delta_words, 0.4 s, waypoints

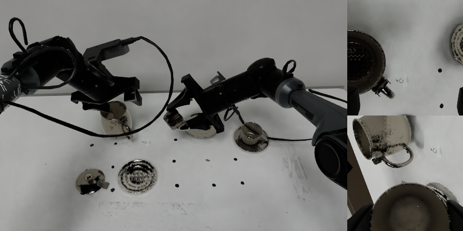R 1 503 477, -84 55 5, 53 82 -22, 56. L -132 477 496, 37 87 33, 93 -35 -11, 83. Camera 620, -1 72 69, 100 2 0

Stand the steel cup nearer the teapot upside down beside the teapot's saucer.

R left 3 up 44 near 1 tipnear 26 cw 18 tipleft 15 close 41 L right 43 up 41 near 17 tipaway 6 cw 10 tipright 32 close 1
